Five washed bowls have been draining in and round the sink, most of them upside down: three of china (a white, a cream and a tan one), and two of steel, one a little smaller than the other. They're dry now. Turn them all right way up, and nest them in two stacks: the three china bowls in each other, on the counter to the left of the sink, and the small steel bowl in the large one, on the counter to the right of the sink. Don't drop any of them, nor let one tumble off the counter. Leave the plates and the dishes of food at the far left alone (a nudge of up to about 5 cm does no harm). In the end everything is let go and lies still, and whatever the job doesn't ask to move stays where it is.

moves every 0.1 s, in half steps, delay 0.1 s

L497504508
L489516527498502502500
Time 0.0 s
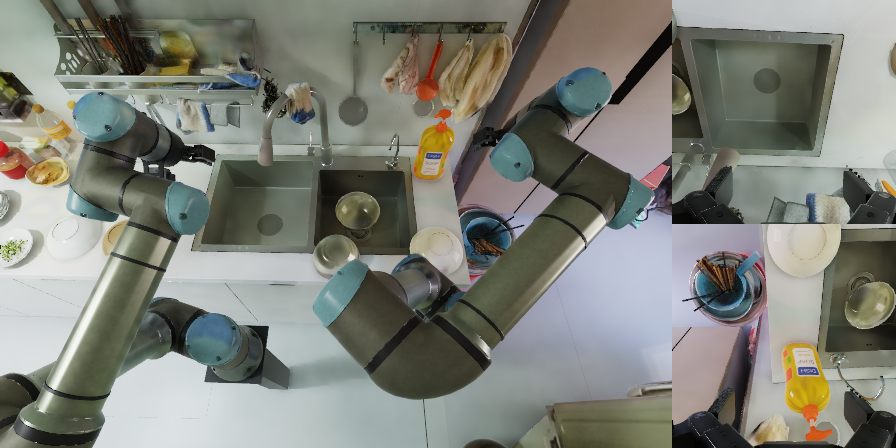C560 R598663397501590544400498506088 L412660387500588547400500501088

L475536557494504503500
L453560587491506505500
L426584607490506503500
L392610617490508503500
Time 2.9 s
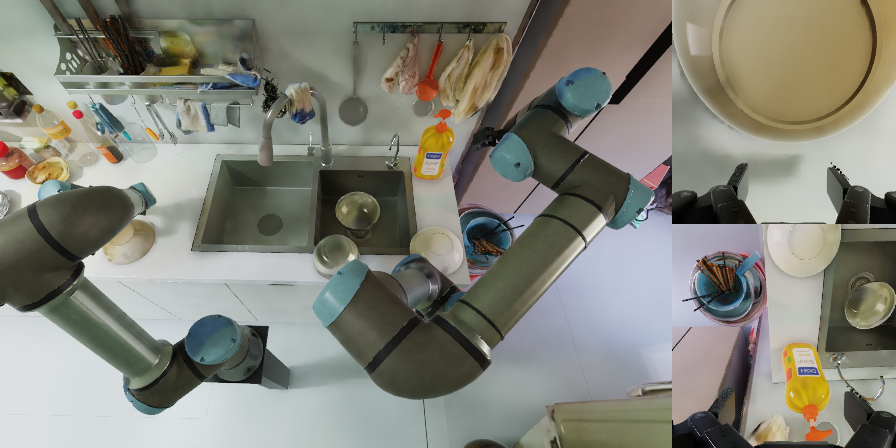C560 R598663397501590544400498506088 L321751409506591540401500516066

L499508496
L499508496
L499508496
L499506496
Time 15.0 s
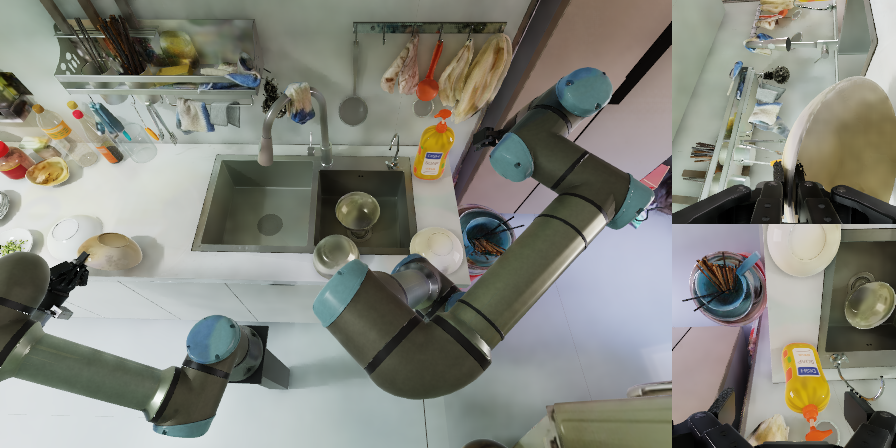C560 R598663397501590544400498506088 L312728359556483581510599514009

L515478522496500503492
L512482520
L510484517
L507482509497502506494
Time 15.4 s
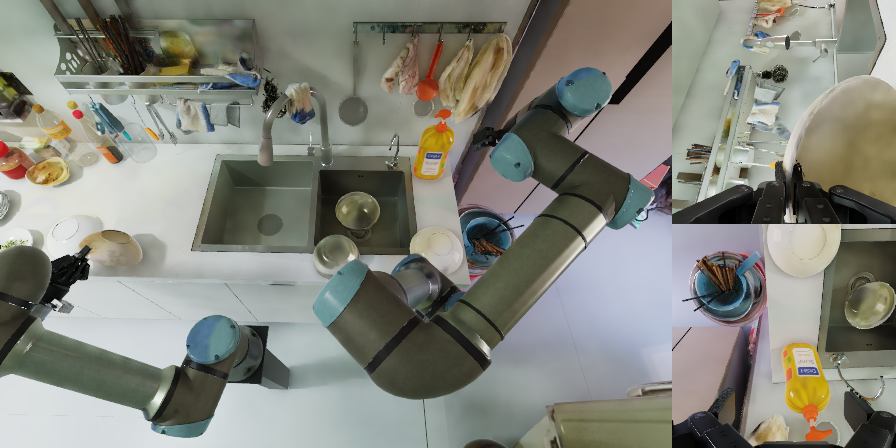C560 R598663397501590544400498506088 L314725362556486582508599512007

L507476505495504509494
L509474505485510520494
L515480508480512530494
L519482508475516535494
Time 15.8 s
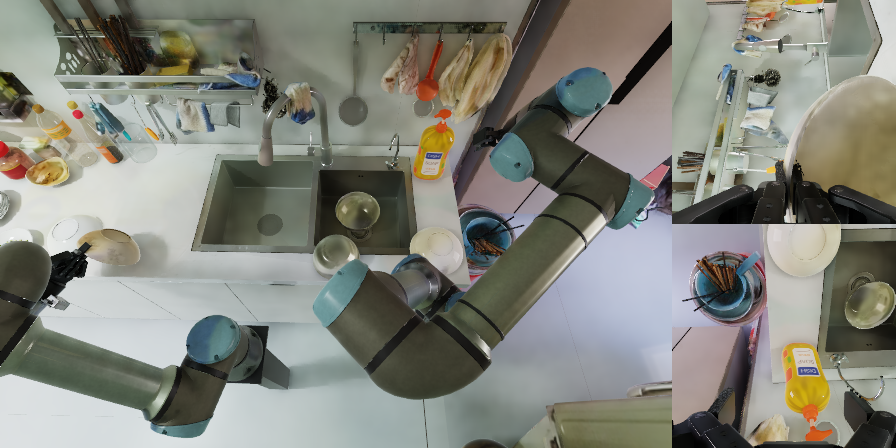C560 R598663397501590544400498506088 L315722363560495580501600506006

L519486508475516535494
L517488508473516535494
L517488508475514537494
L517488508475514537494
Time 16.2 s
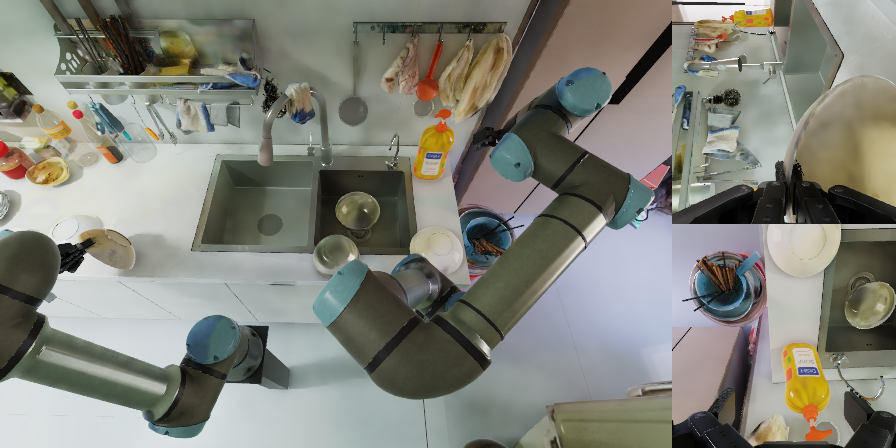C560 R598663397501590544400498506088 L318720364565521573478597492006

L517488508475516535494
L517488508475516535494
L517488508475516535494
L517488508475514537494
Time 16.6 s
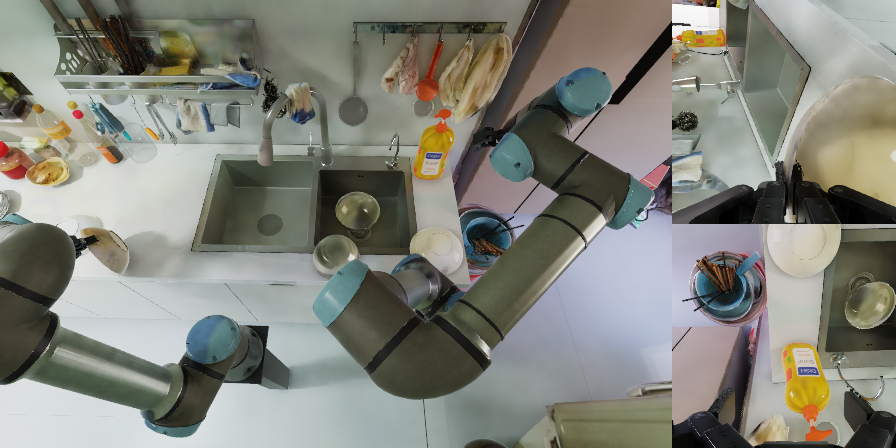C560 R598663397501590544400498506088 L321719365564549560453586479006

L515488508475514537494
L515488506475514537495
L515486508475516537495
L515486508475516537495
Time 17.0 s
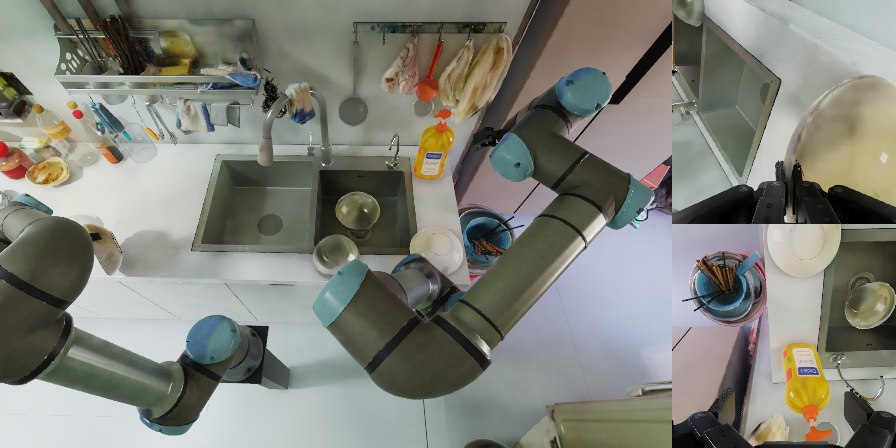C560 R598663397501590544400498506088 L324717366556568547436571473006

L515486508475516537495
L515488506475514535495
L515488506475514535495
L513488508477514535495
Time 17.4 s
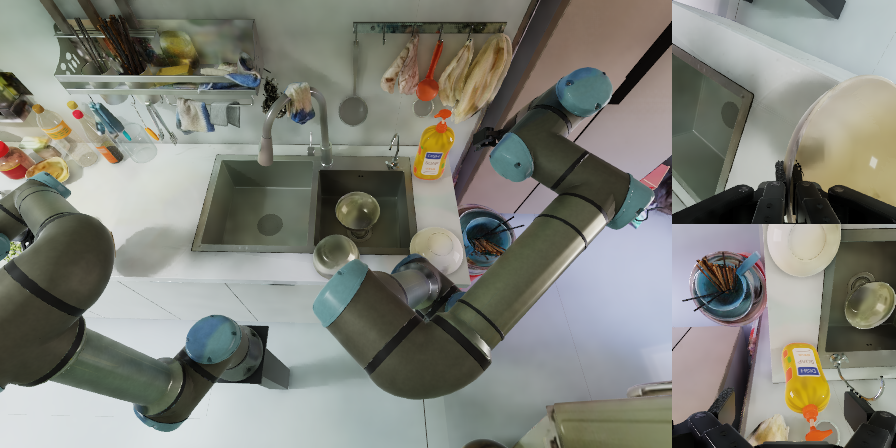C560 R598663397501590544400498506088 L326715367542586530419550470006

L513486508477516537495
L513486508475516537495
L515486508475516537495
L511488507480512532495
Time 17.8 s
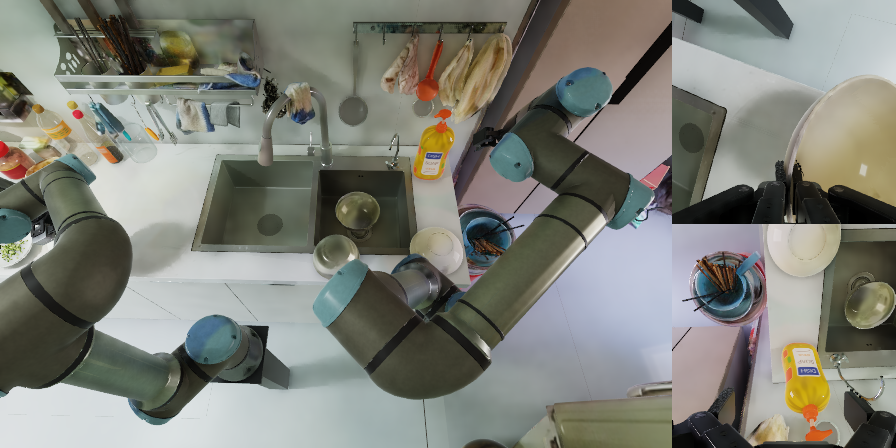C560 R598663397501590544400498506088 L329714369523596512407526472006

L509488505485510526495
L506492503492506513495
L504496502495502505495
hold
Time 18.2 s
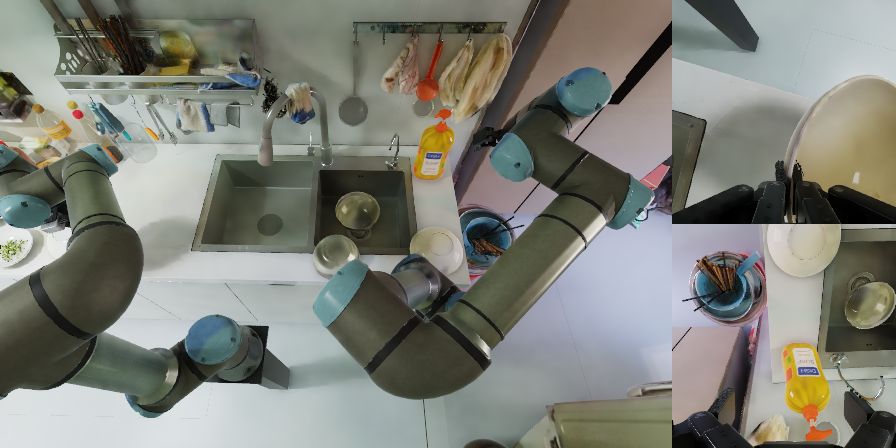C560 R598663397501590544400498506088 L330712369510599503403511476006

hold
hold
hold
L503506508500504502495
L515528526495510509495
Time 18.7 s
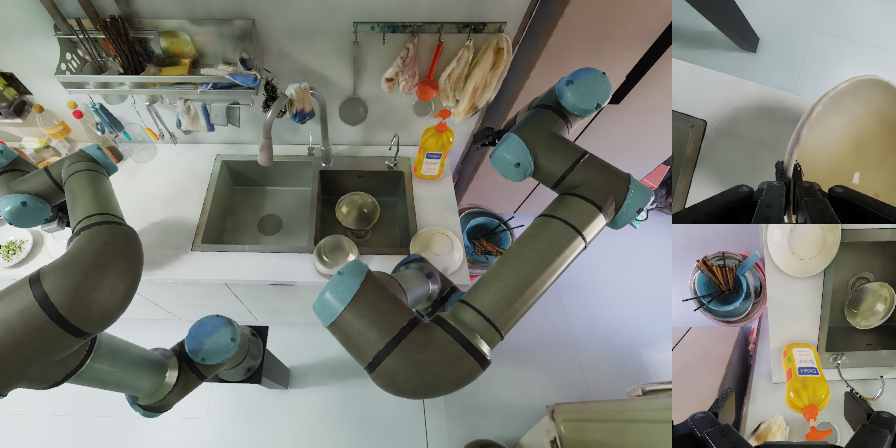C560 R598663397501590544400498506088 L330712370510599502404510476006

L533560555492518519495
L556586580486524530495
L574600596487530539495
L590602602490534545495
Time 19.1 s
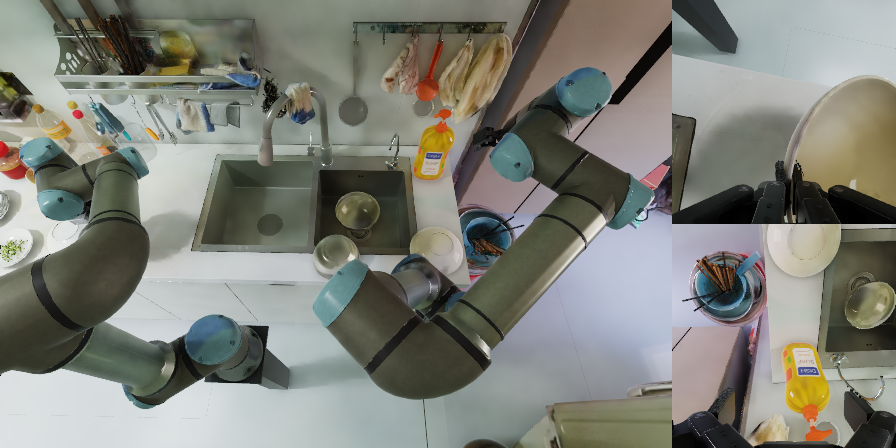C560 R598663397501590544400498506088 L337723380497600496401496487006

L600598600496536546495
L607584590502534547495
L605568578507532543495
L597550561509528539495
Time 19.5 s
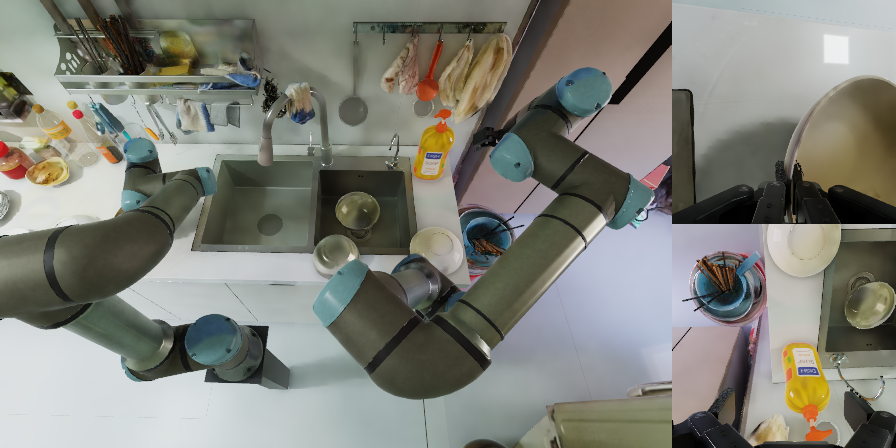C560 R598663397501590544400498506088 L357741399465594500407465510006

L577532544508522529495
L551518525508514519495
L521508511503506508495
L506504503
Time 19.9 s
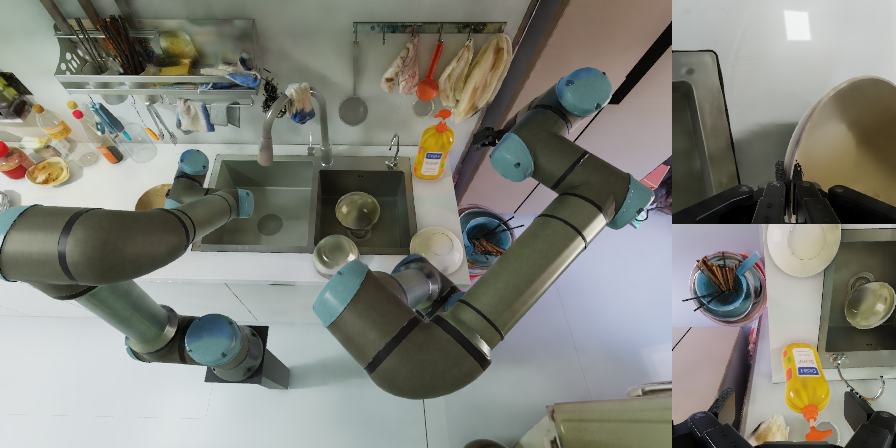C560 R598663397501590544400498506088 L368745405453588508414452518006

L498500500
hold
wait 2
L500508500502500496495
L500518502501500494495
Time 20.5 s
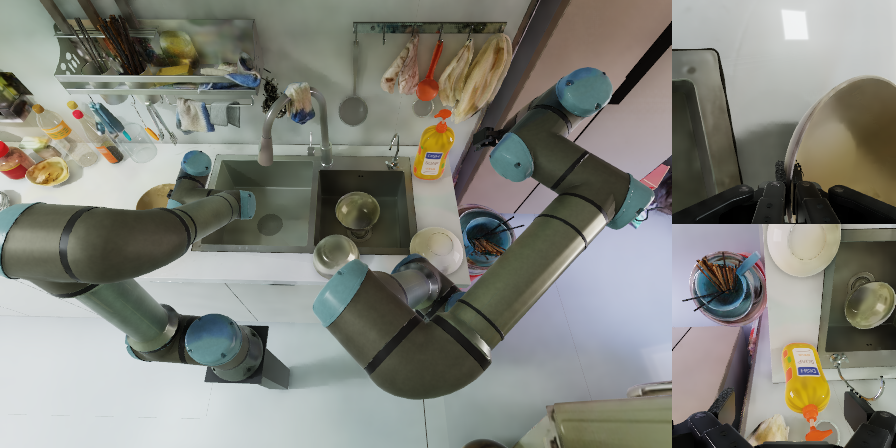C560 R598663397501590544400498506088 L368745405452587508414451518006

L502526500
L500526500
L500520500
L500520500
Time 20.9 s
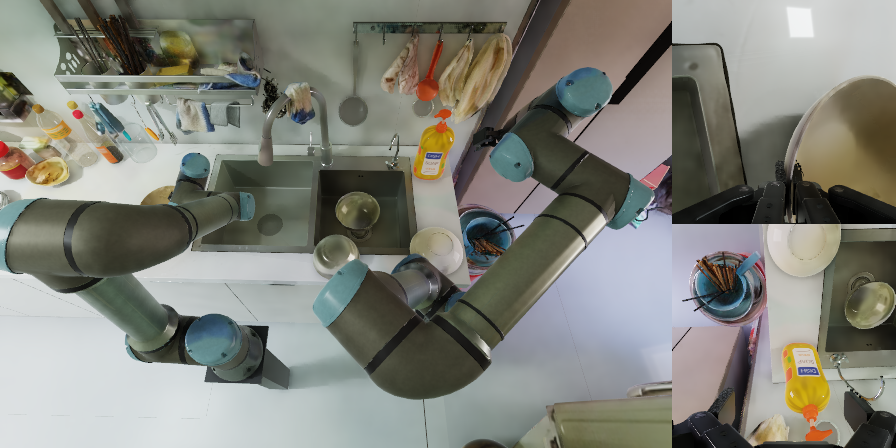C560 R598663397501590544400498506088 L368749406454589508413454518006

L500512498500502500517
L500506498500500500517
L500502498500500500517
L500500498500500500505
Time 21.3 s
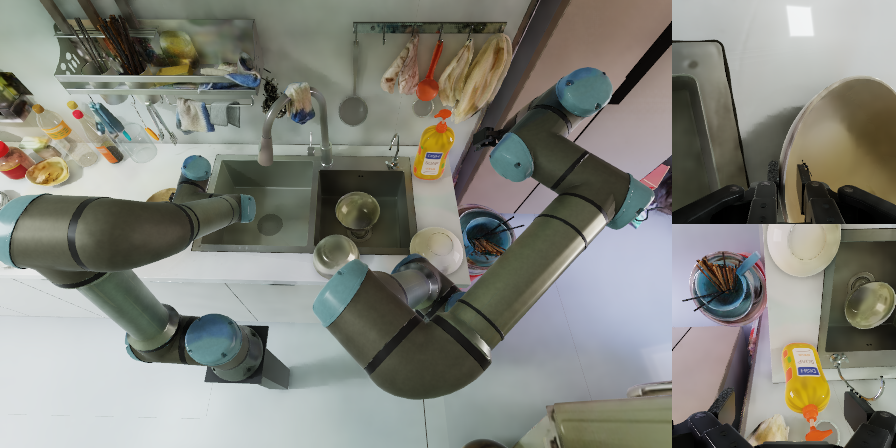C560 R598663397501590544400498506088 L368751405454589508413453518020

hold
hold
hold
hold
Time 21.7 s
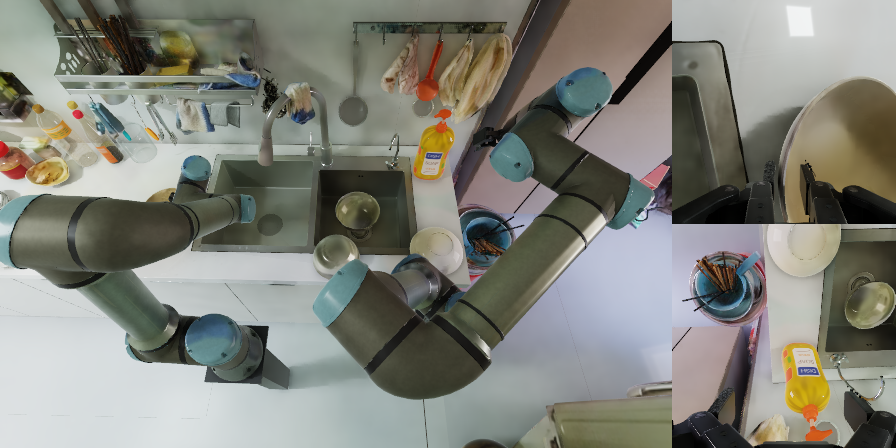C560 R598663397501590544400498506088 L368751405454588509413453519023

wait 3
L506490499
L510482499
L514474498
L514472500
L510470501498500488505
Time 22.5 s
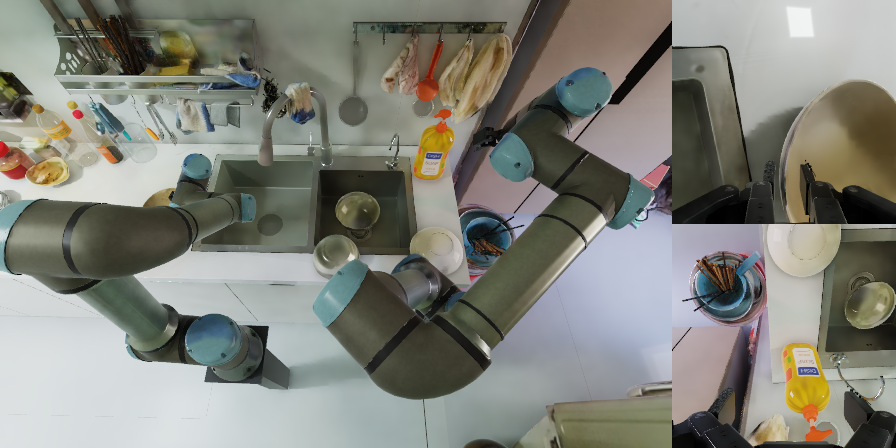C560 R598663397501590544400498506088 L370748405454589508413454519023

L503470504495500477505
L493476507490502464506
L489480507489502460500
L485484508489504456500
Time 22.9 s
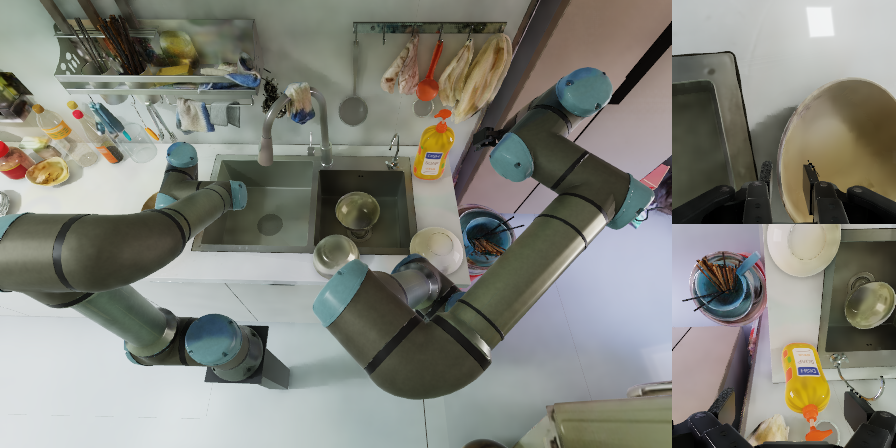C560 R598663397501590544400498506088 L370742406471596505407471521029

L487486508490502454500
L487490506491502461500
L489492507490502466500
L494496503494502483500
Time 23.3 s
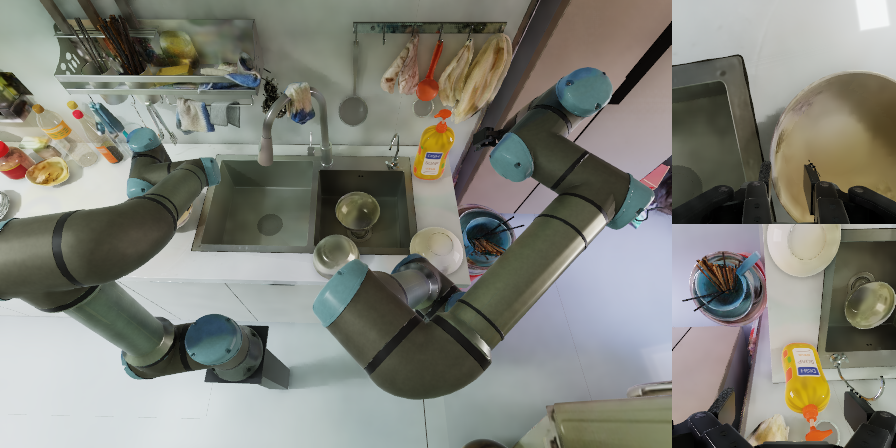C560 R598663397501590544400498506088 L368740407496600499403496524029

L496498503497502492500
hold
hold
hold
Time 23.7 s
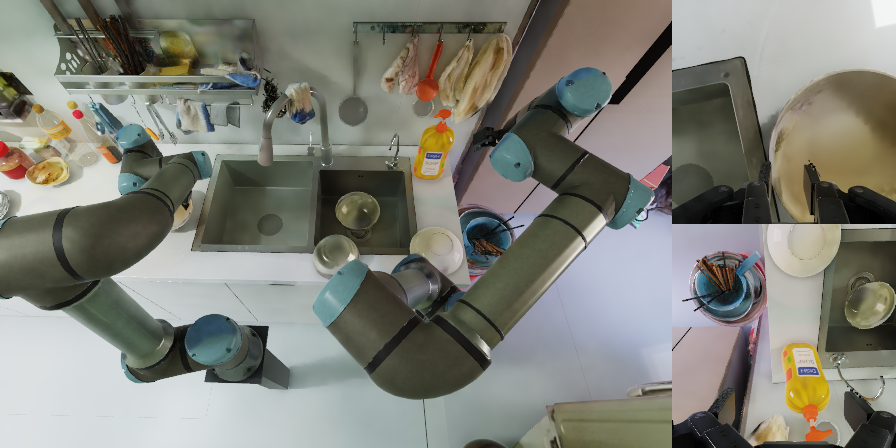C560 R598663397501590544400498506088 L367740407500600498403500524029

hold
L478502511502492502500
L418500540509470505500
L325500574521440509500
L229504588531414510500
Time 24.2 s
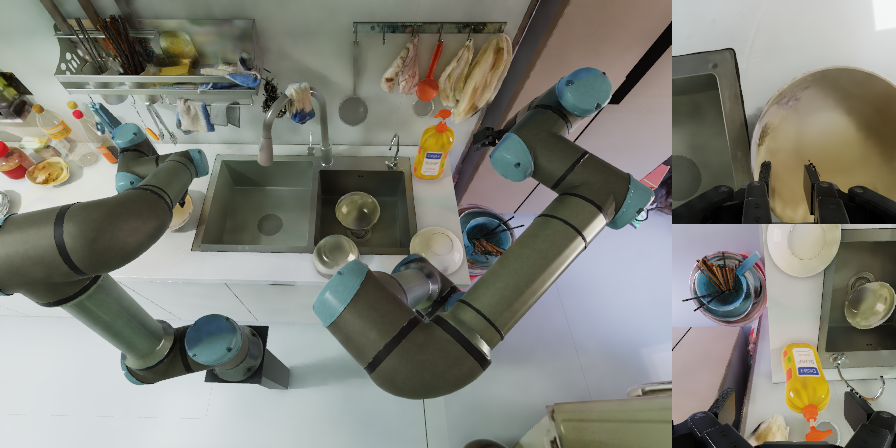C560 R598663397501590544400498506088 L359740411498600501401498514029

L297508555521438507500
L258514532523430509500
L208520499529418512500
L232516496525426511500
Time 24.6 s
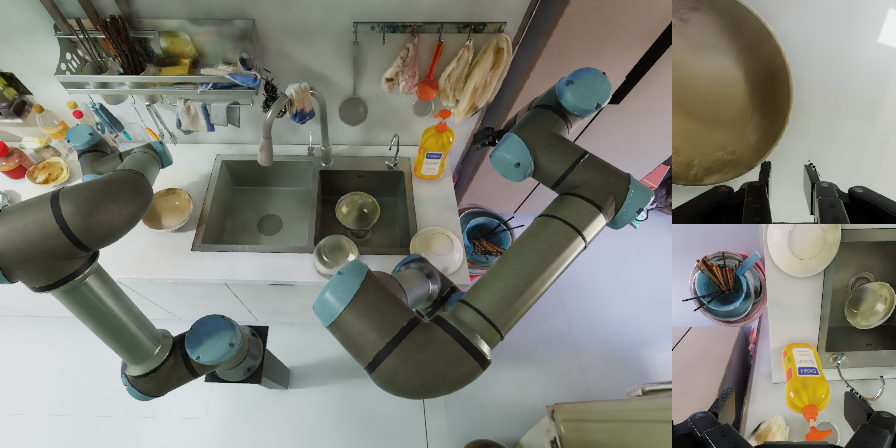C560 R598663397501590544400498506088 L316741422489598514405494468029

L243524457525430509500
L247526431525432511500
L272524435523440511500
L335522433515456508500
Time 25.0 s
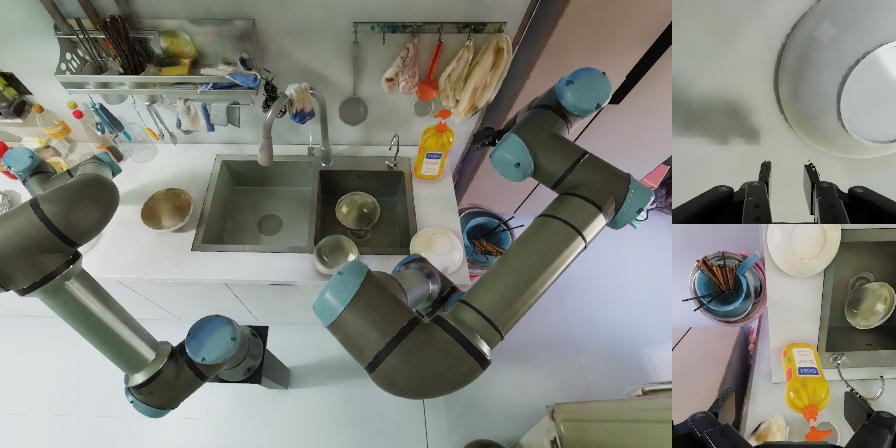C560 R598663397501590544400498506088 L266745414473594522431497428029

L397514451510472503500
L411512458510476503500
L479504487502494500500
hold
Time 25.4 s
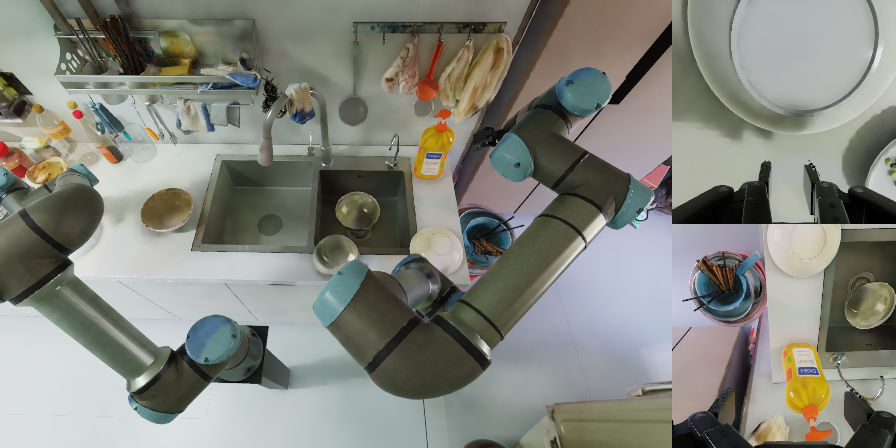C560 R598663397501590544400498506088 L247747406466591522445500417029

hold
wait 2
R499512504500496500500
R496546514498486500500
R489594525496470498500
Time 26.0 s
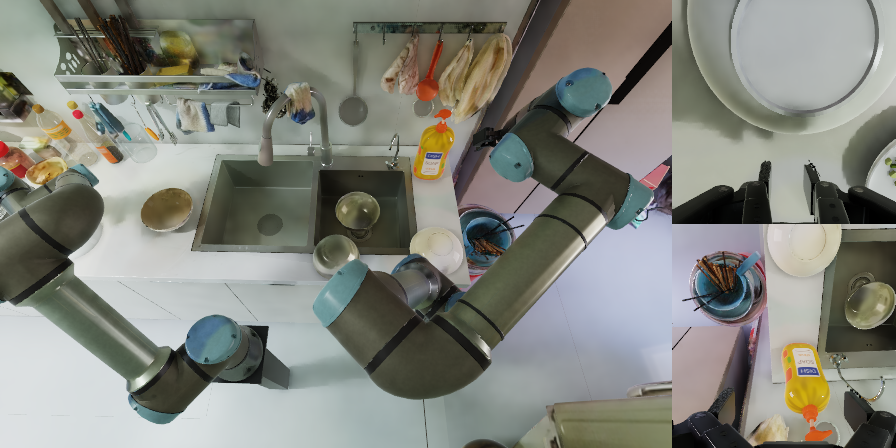C560 R598665397500590544400498504088 L247747406466592522445500417029

R476644533494454497500
R460682531494442497500
R439710520494436497500
R419722502496432498500
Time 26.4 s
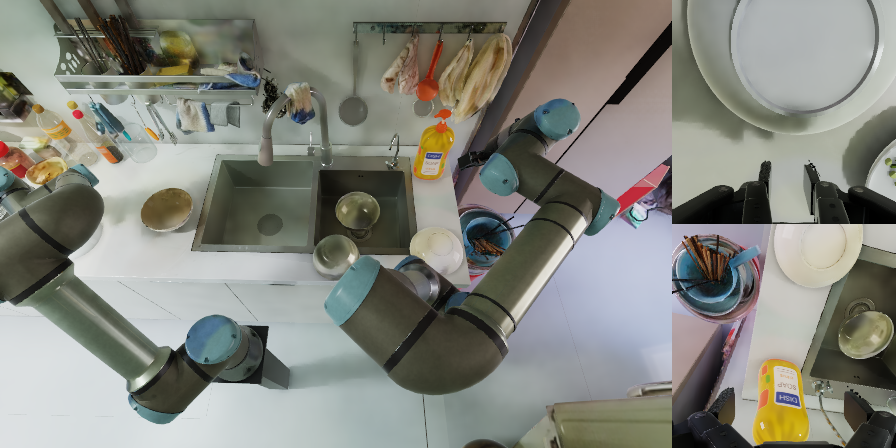C560 R592695403488591539404499471088 L247747406466592522445500417029

R400720481498430498500
R390706460498430500500
R388682445500436500500
R399648439502446500500
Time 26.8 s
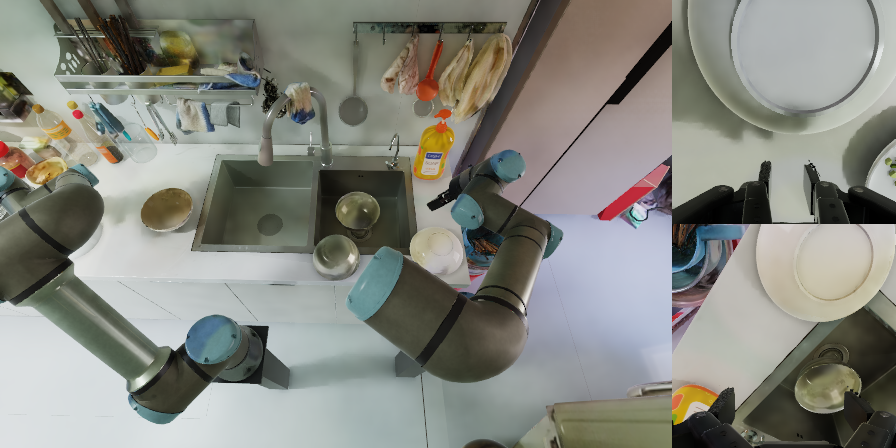C560 R576728398475592531422500438088 L247747406466592522445500417029

R417612443502458502500
R445568459502472502500
R474530481500488502500
R493506495
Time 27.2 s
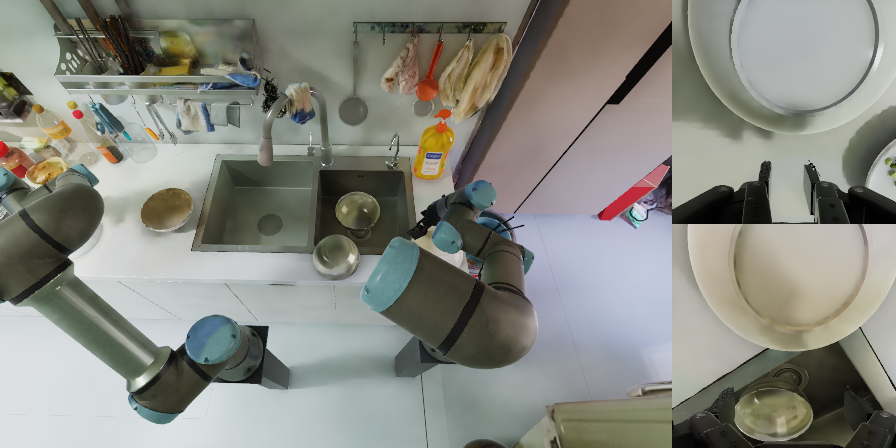C560 R562747389467591525439500420088 L247747406466592522445500417029

hold
hold
hold
R502504498500500498489
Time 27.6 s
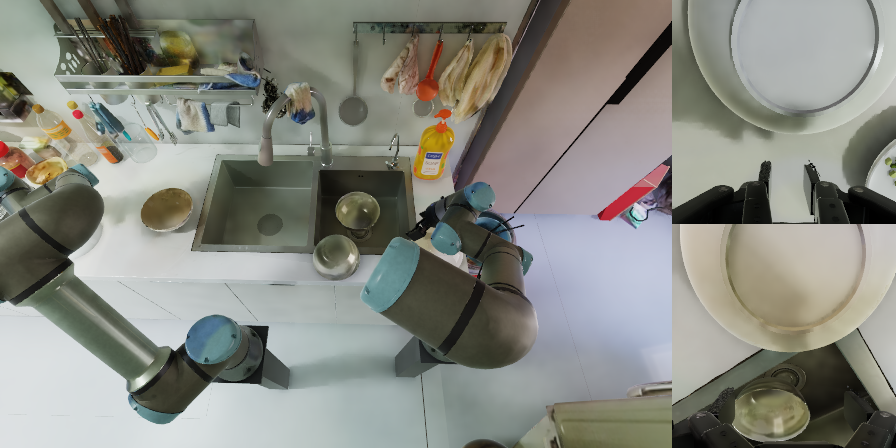C560 R562747389467591525439500421088 L247747406466592522445500417029

R504510497500500498489
R505512495500498500490
R505512495
R504510497
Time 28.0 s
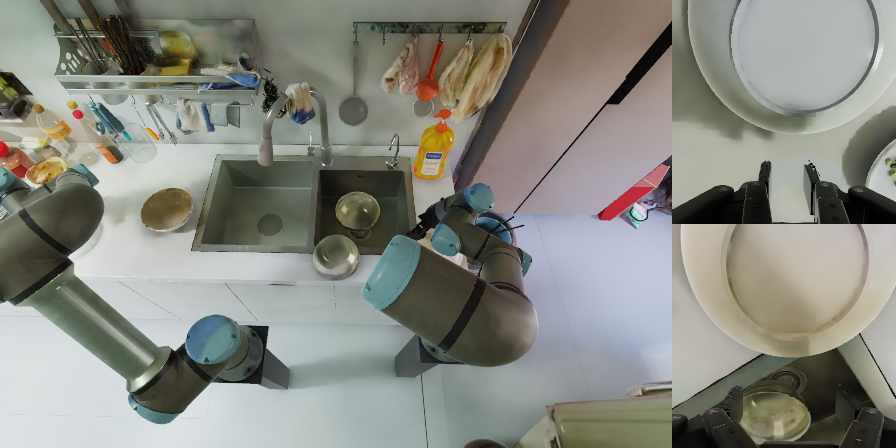C560 R563748388468591525440500420077 L247747406466592522445500417029

R502510496500500500490
R502510496500500500490
R502508496500500500490
R504508497
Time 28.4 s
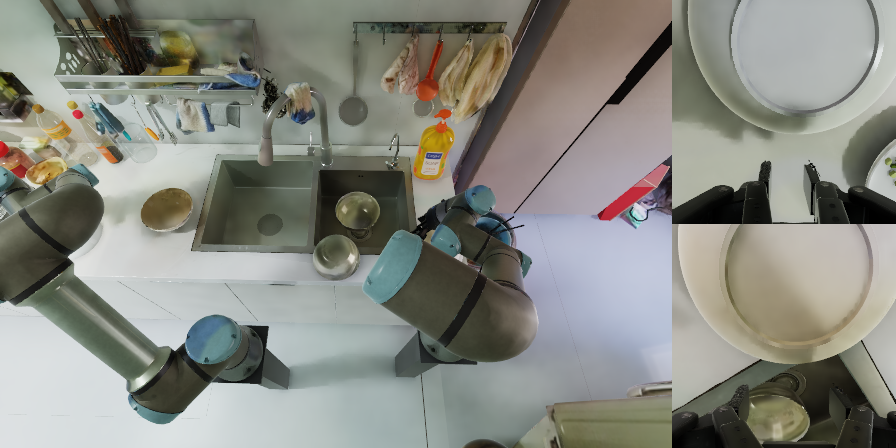C560 R564750388468591524440500420067 L247747406466592522445500417029

R502508496
R502508496
R502506498
R502506498
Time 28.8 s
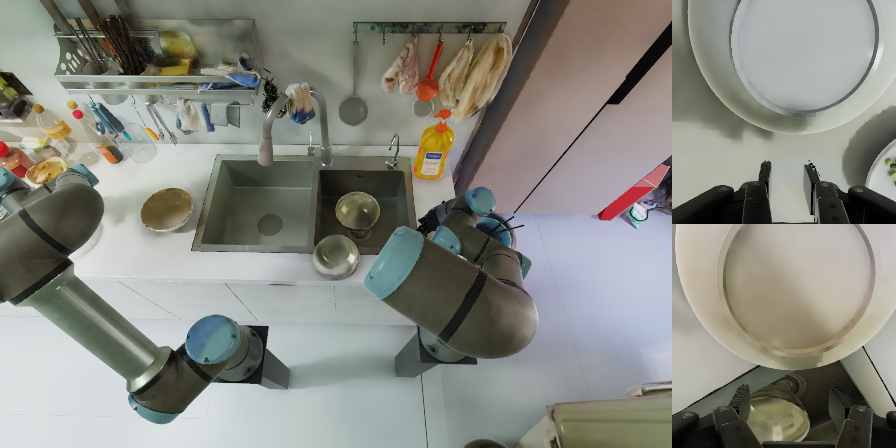C560 R564751388468591524440500420067 L247747406466592522445500417029

R502506496
R502506496500500500494
R502506496500500500494
R500506498500500500494
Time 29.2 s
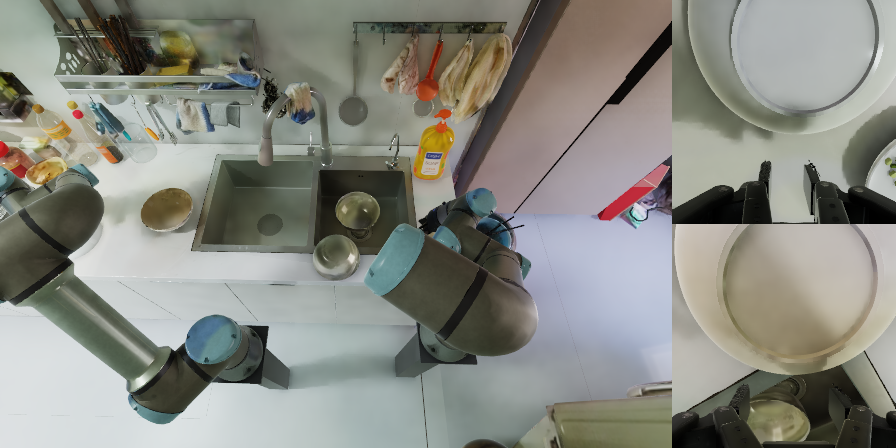C560 R565752387468591525440500420064 L247747406466592522445500417029

R502508496
R502506498
R502506496
R500504498
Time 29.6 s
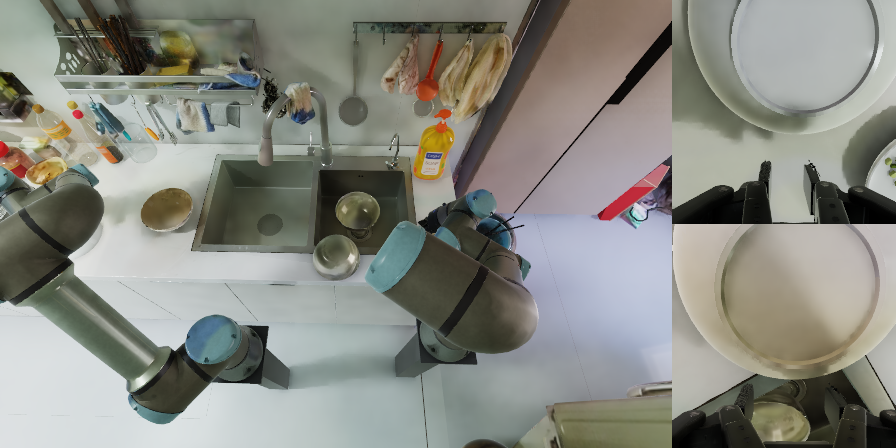C560 R565753387468591525440500420061 L247747406466592522445500417029

R500504498
hold
hold
hold
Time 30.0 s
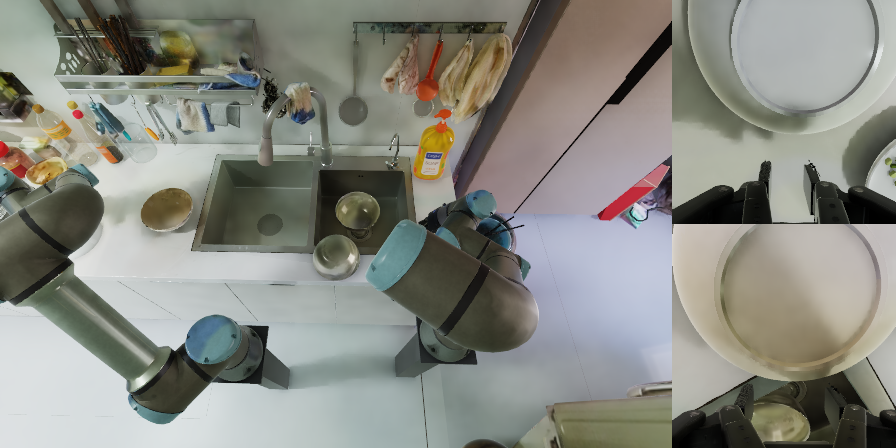C560 R565753387468591525440500420061 L247747406466592522445500417029

hold
R509502493
R516500488
R522500485
R522500485
R522500483
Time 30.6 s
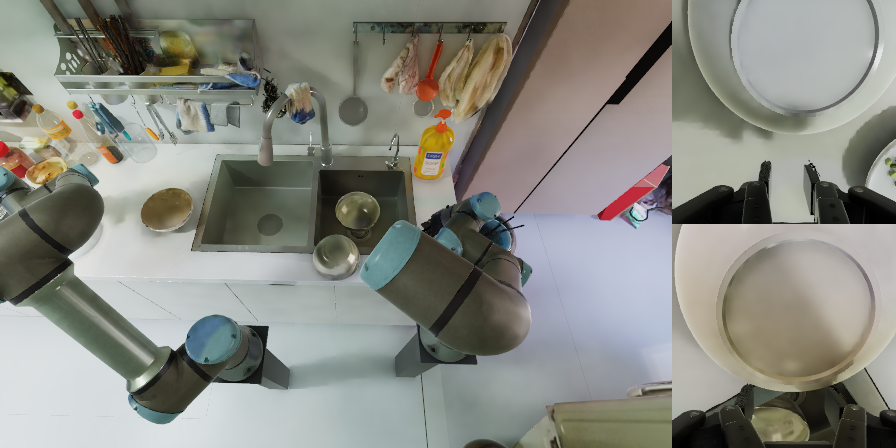C560 R568753385467591524440500420061 L247747406466592522445500417029

R522500483
R522500483
R522500483
R522500483
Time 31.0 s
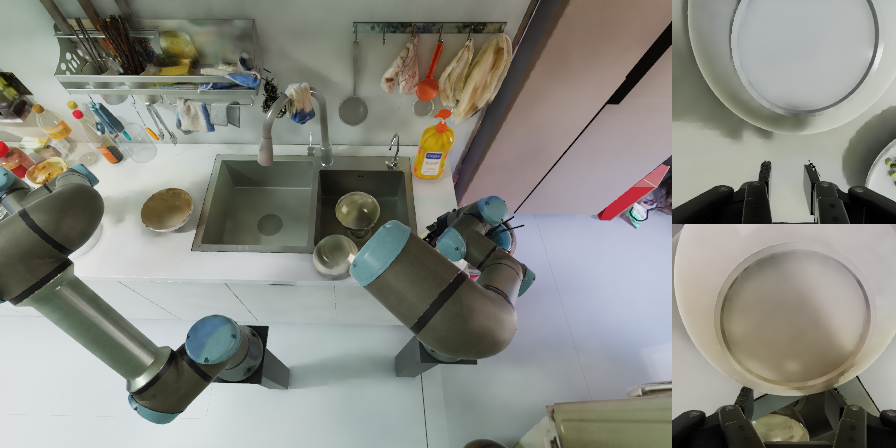C560 R572753382467591524440500420061 L247747406466592522445500417029

R522500483
R522500483
R520500482
R520500482
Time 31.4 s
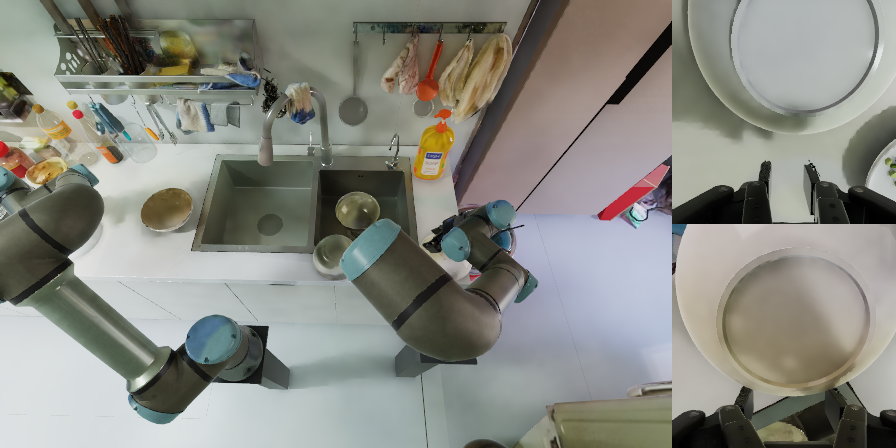C560 R576753379468591525440500420061 L247747406466592522445500417029

R522502483
R522500483
R522500483
R518500486
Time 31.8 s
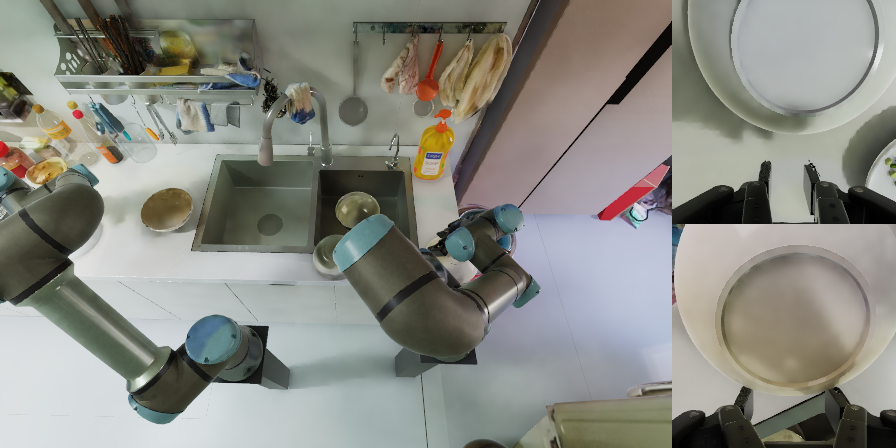C560 R579753376467591524440500420061 L247747406466592522445500417029

R516500488
R507490495
R500478500
R497470506498500502500
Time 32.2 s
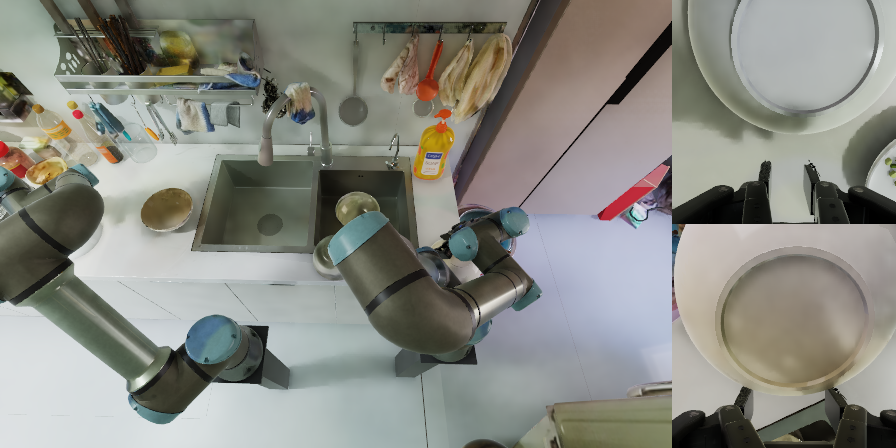C560 R582752374467591524440500420061 L247747406466592522445500417029

R499470508494500503500
R505472509485500508500
R511476509478500513500
R515478510474500517500
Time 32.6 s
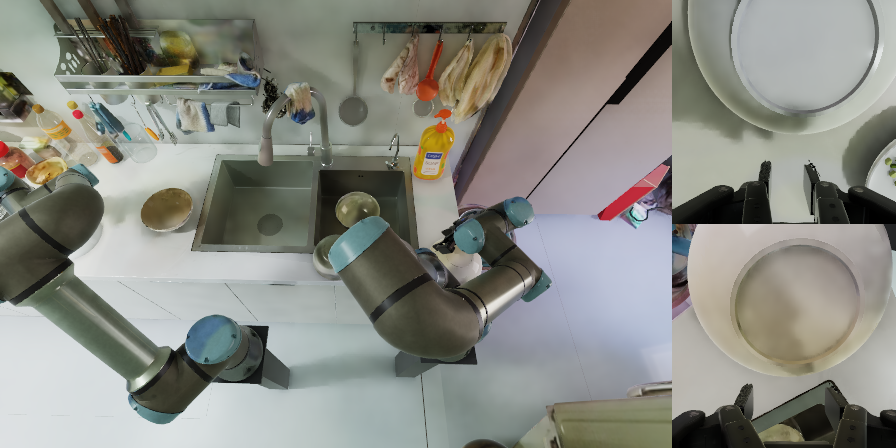C560 R582747375463591517440491420061 L247747406466592522445500417029

R517482512471500519500
R519482512469500518500
R519482512467500520500
R519482510469500520500
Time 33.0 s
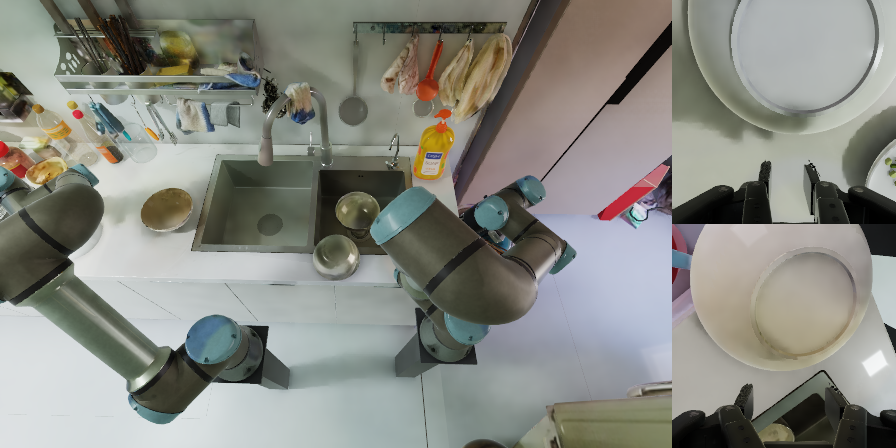C560 R585744377454589503442472424061 L247747406466592522445500417029

R519482510469500520500
R519482510469502518500
R519482512467500518500
R519482512469500520500
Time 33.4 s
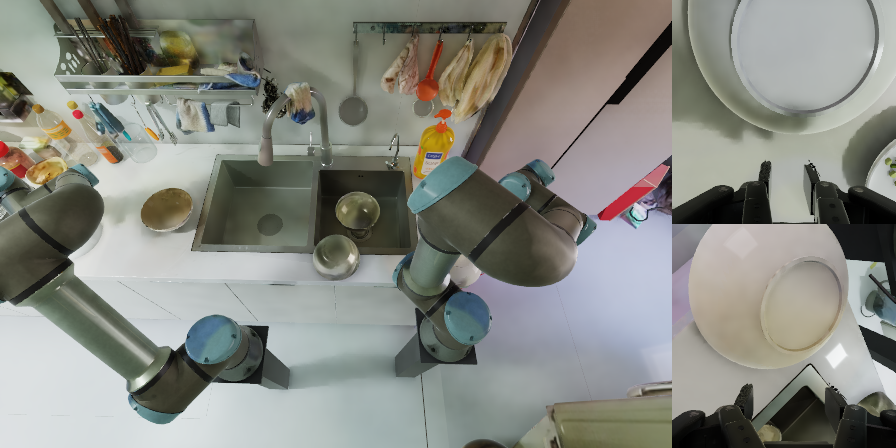C560 R589740379443580484447449433061 L247747406466592522445500417029

R519482512469500520500
R519480512469502520500
R519480512467500518500
R521480513469500518495
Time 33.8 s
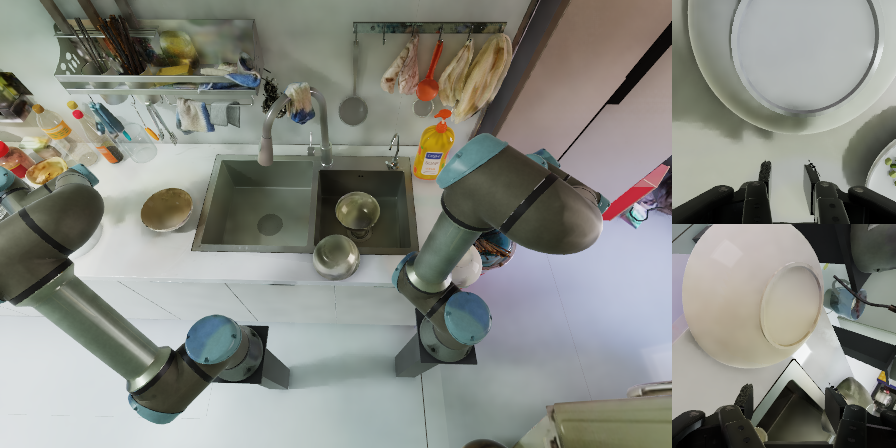C560 R592737382433568470454430445061 L247747406466592522445500417029

R519482512469500518495
R519482512469500520495
R519482512469500520500
R519480512469500520500
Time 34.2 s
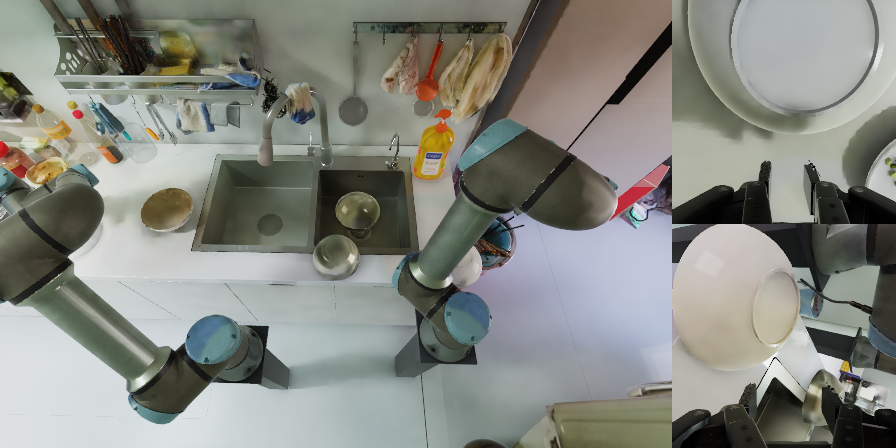C560 R595734383426554460462418458056 L247747406466592522445500417029

R519480512469500518500
R518480514467500520500
R521482513467500520500
R520482515469500520500
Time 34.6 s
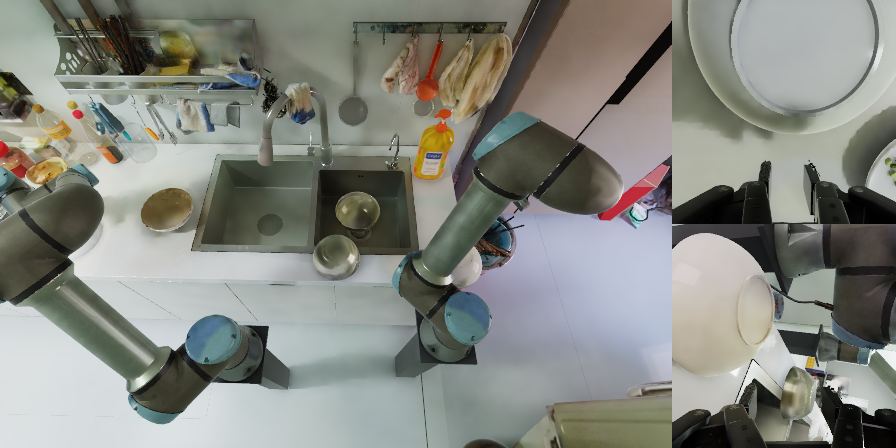C560 R599730386420533450475406478056 L247747406466592522445500417029

R521482513469500518500
R518480514469500518500
R519480512467500518500
R517484512474500517500
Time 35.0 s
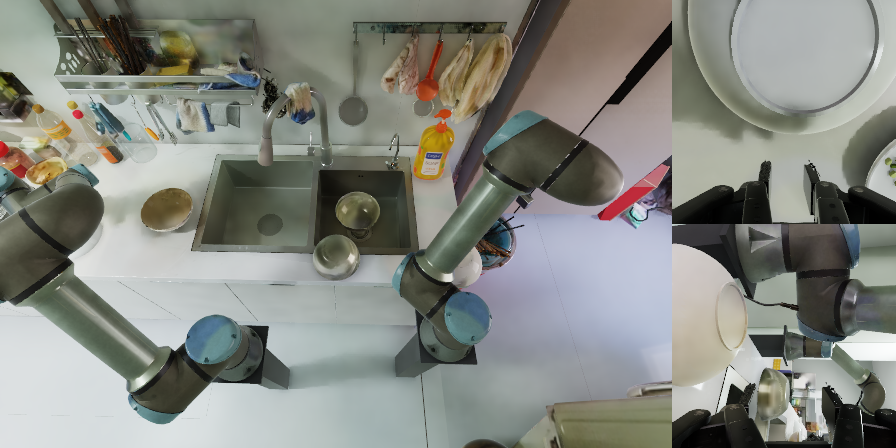C560 R603727388417514446486401497056 L247747406466592522445500417029

R513488510478500513500
R507494505489500507500
R504496502
hold
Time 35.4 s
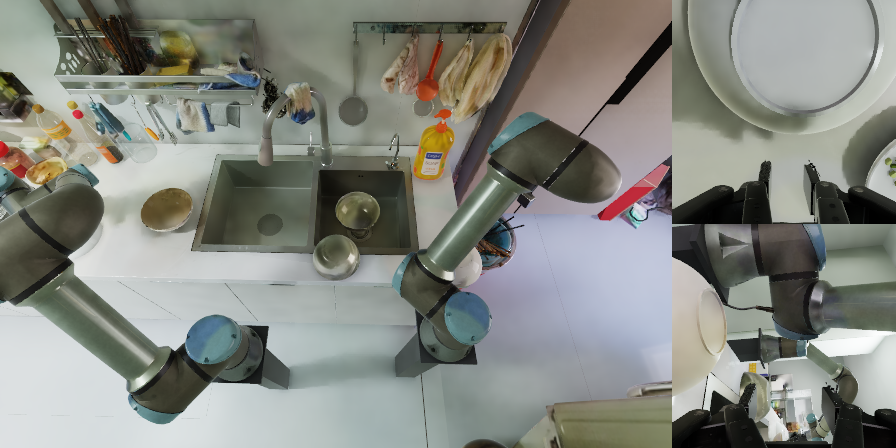C560 R604725389417504445492401506056 L247747406466592522445500417029

hold
R513514496499504506500
R541550479494512517500
R574598455490524533500
R590632429486532545500
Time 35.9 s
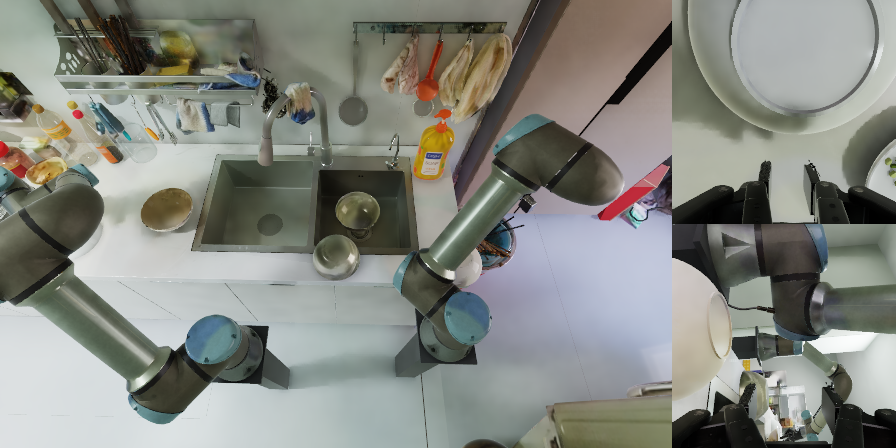C560 R608730387414497449498400508056 L247747406466592522445500417029

R581642416489536551500
R559624417492534545500
R534584440498524532500
R514540470498512514500
